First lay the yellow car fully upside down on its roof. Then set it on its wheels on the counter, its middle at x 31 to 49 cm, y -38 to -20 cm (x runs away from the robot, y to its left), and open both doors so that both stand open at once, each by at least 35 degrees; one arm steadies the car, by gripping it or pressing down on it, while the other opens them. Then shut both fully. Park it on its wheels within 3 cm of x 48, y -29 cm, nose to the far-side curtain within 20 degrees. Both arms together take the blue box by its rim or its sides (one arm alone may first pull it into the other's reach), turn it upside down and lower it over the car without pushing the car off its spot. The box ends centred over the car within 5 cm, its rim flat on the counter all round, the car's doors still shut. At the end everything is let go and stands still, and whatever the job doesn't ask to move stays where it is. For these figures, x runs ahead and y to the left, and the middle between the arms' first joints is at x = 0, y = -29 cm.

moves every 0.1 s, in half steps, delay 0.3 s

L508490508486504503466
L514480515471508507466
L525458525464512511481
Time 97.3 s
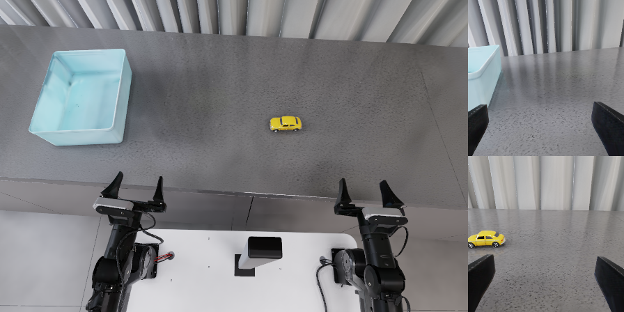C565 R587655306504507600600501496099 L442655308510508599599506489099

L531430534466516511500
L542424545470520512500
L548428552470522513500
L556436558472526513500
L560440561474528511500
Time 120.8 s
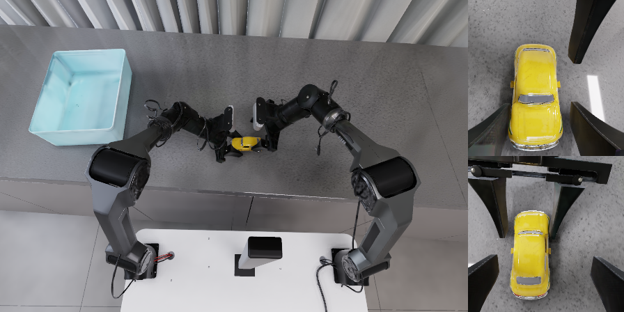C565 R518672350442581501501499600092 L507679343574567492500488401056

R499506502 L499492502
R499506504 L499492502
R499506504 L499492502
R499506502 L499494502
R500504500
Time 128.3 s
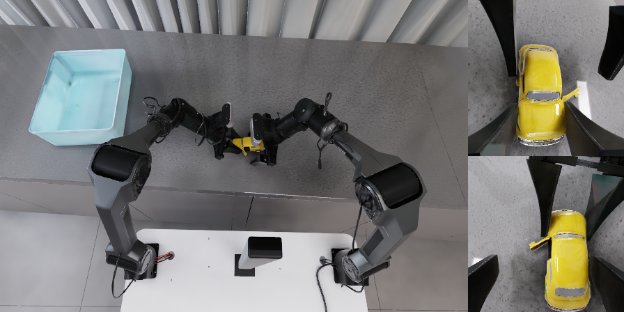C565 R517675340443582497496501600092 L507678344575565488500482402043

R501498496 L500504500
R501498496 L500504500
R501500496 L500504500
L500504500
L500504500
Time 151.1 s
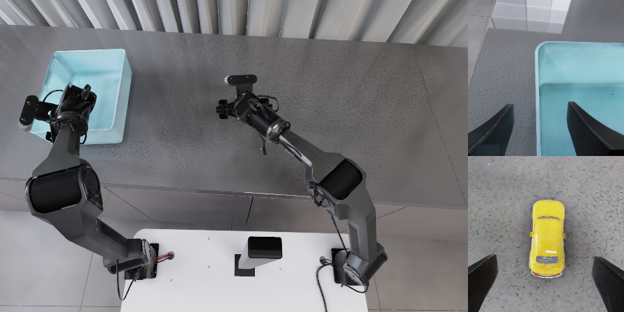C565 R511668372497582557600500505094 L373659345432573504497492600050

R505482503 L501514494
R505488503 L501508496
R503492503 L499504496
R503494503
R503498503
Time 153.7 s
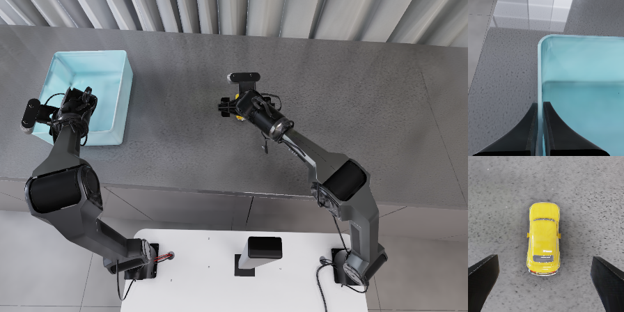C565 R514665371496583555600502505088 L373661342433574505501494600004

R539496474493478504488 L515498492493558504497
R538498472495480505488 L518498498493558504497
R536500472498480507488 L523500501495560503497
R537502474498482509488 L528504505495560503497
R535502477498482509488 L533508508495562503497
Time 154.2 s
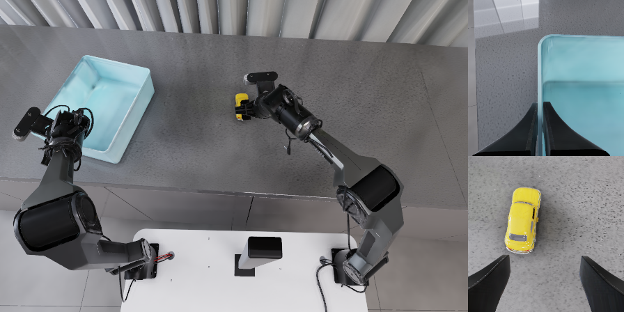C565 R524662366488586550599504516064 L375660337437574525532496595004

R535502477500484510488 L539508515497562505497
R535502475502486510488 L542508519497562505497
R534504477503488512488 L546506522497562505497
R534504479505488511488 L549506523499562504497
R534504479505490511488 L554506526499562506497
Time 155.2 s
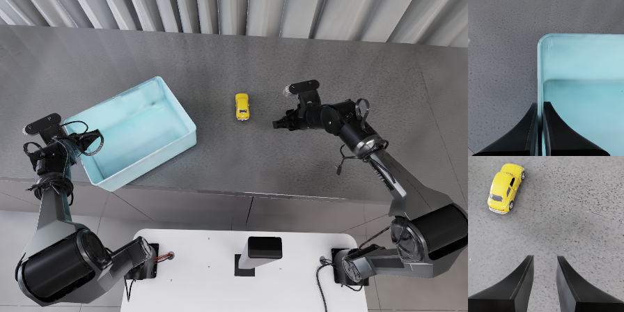C565 R545656354473582551594511533017 L391661338470576558587497549004

R520520483499490506495 L573496529508552506497
R518524481495488505500 L579496528508548506497
R516530480493486506500 L587498526507538504497
R511534477489484507500 L588498524507528502496
R503534481489488507500 L567498521507518502496
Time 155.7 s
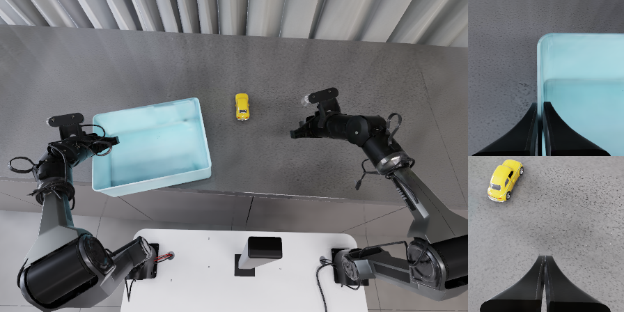C565 R554654348467578553591510541000 L407661340492576565599498514004

R502532481488488509500 L564496517507508502497
R503534479488488509500 L570496516509504502497
R502534481488488511500 L568496516508500500497
R501534479489488513500 L570498518508500500497
R502534475487488515500 L575496519510498500497
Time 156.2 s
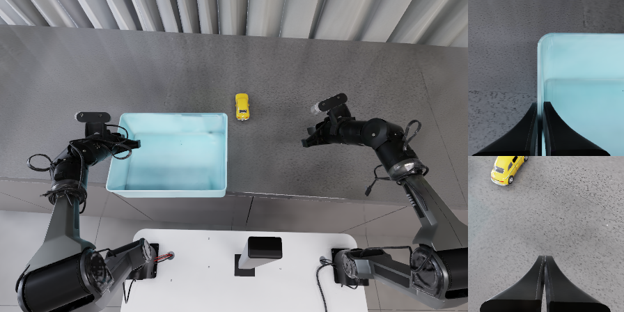C565 R559655344463579549586510550000 L423661341501576564600498500004

R500534475487488515500 L573496519510500500496
R500532475488488517500 L577496520510500500496
R500532473489488521500 L585496520510502500496
R498532474489490521500 L583496519510504498496
R496530474492490525500 L587498520510504498496
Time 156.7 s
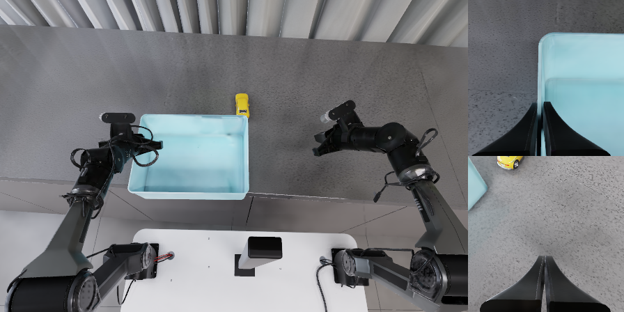C565 R564657339458579545582510557000 L437661340500577564600499502005

R494528475492492525500 L590500521507506496496
R492526475492492527500 L590500521507506496496
R486522483490494525500 L567498521505508497496
R480520484490496525500 L560498518505508497496
R478520487490498525500 L556498517503508497496
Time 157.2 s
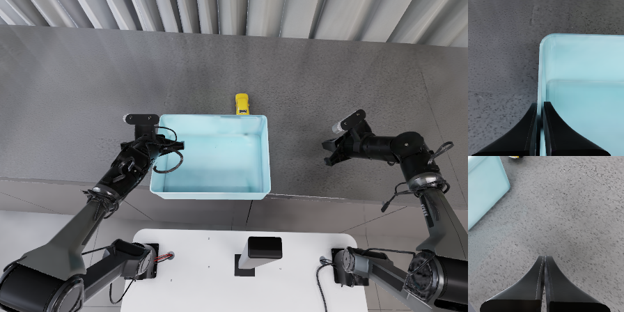C565 R569659334453576545578512562000 L452661340498575566600500504005

R478520487490498527500 L558498517503508497496
R479518489490496527500 L551500516503508497496
R477516489490496525500 L545502514503506497496
R475516492488498526500 L540502513503506497496
R473516492488498526500 L538502513501506498496
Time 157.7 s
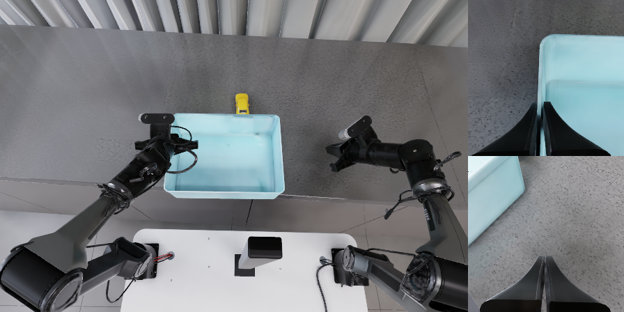C565 R571661332450574546577512563000 L460661341498575567600500503005

R473516492488498528500 L538500513
R473514492488498528500 L538502511
R471514493488498526500 L531502511
R470512495488498526500 L526504512
R468512496488498526500 L521504511
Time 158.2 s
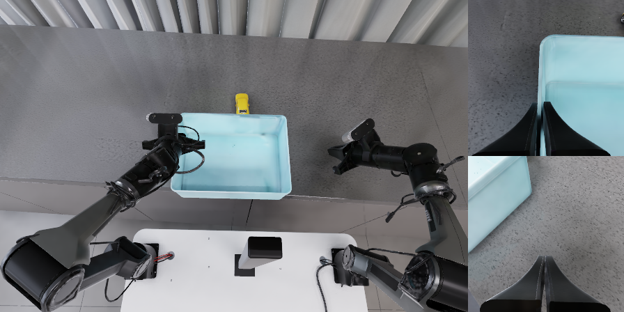C565 R572661331449573546576513564000 L464660341499574567600500502005

R468512496488498526500 L519504512
R468512496488498526500 L519504510
R475510500489500521500 L519504510
R482506502492500516500 L515504509
R490502502496500509500 L512502505
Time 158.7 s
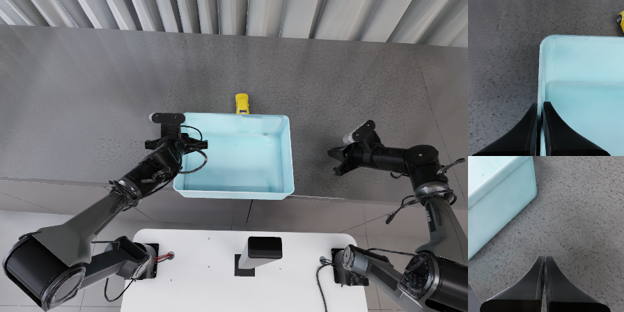C565 R571662330446572544575517564000 L465660341499574567600500502005

R494500499 L507502502
L504500501
hold
hold
hold
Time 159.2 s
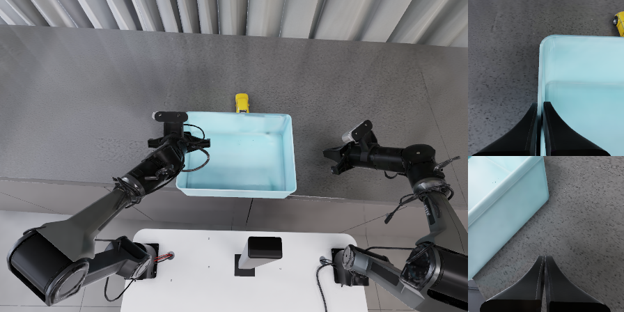C565 R569663330441569542574524563000 L467661343500574567600499501004

L502500500500502500536
L502500500500502500536
L502500500501498498525
L502498500501496494505
L500498500501496494500
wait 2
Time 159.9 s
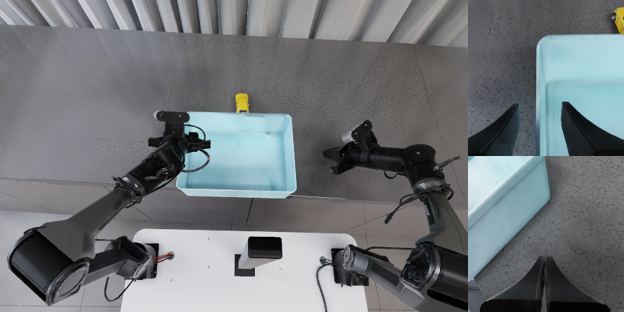C565 R569663330441569542573524564000 L467661343501574568600501498039

L497470497
L497440497
L497418497
L492412492499508504461
L488418486496514507461
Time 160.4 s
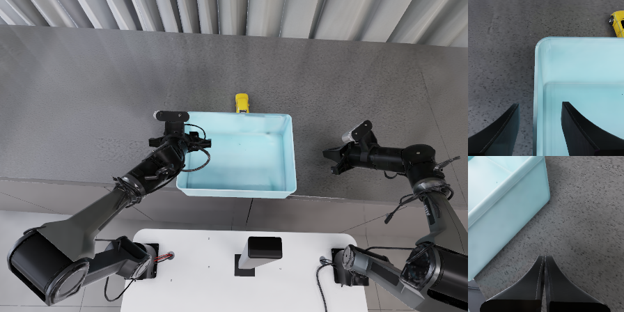C565 R569663330441569542573524564000 L468658343502574567600499499039

L487440481494526510477
L486460479492534510500
R494504499499502504500 L486480477495542512500
R485506499498502507500 L487488474496548509500
R482506500496502509500 L491492473500550508500
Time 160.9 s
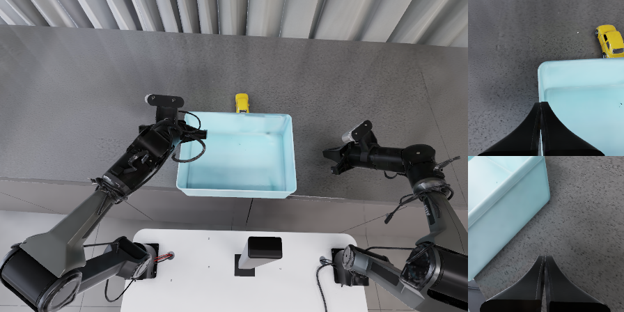C565 R569663330441569542573524564000 L466644341506576564599502489000

R478504501496502509500 L493496473502550508500
R478506501496502509500 L495500472508550506500
R478506501497504511500 L495500472511550503500
R478506503497504511500 L496500474517548502500
R478506503496504509500 L498498476520544499500
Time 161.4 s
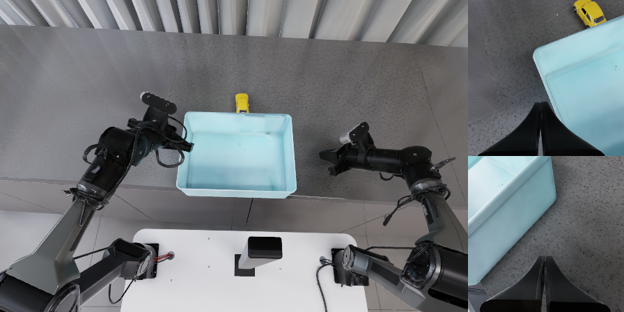C565 R565664329437567540572529563000 L462643335519579559590510457000

R478506503496504509500 L503504481517538494500
R478508503496504509500 L506510484514530488500
R478508501496504509500 L512524491501520479500
R478508501496502509500 L517534494488512470500
R476506502496502509500 L520542499478504460500
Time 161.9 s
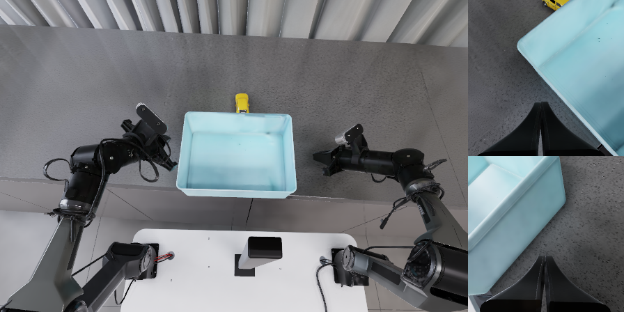C565 R561665329434564539571536561000 L458645330534574558573518434000

R476506502494502510500 L523550503469498456500
R475506500494502510500 L526550504465496451500
R475506498494502510500 L527548502465494449500
R473506498494502510500 L529544501466494447500
R475506498494500510500 L531540501468494446500
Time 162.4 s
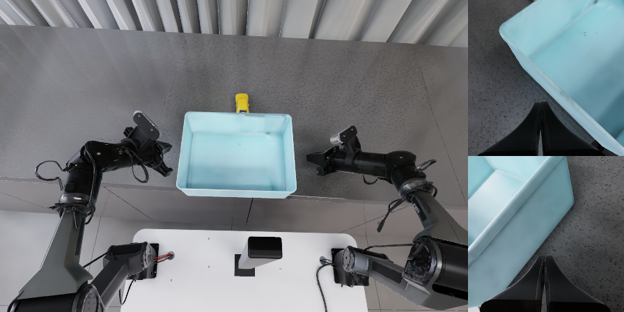C565 R557667329431561539569542558000 L458655329547575547572498431000

R481504498496500507500 L529520499477496456500
R483502498496500507500 L532514496479496458500
R481502498497500505500 L532510496481494457500
R481502497497500505500 L532512494479494456500
R485502498 L532502494484496461500
